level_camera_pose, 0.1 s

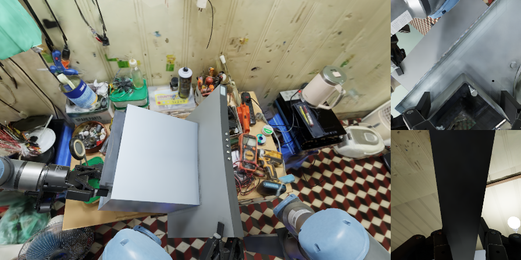R 146 607 29, 13 -38 92, -91 -42 -5, 38. L -212 653 150, 90 43 0, -31 64 71, 87. Camera 979, 8 87 48, 100 -9 0
R536652257513462592409458495038 L447663287590543500469564571087

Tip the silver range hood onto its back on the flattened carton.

R536652258512462592409458495027 L447663289590543501469564571087
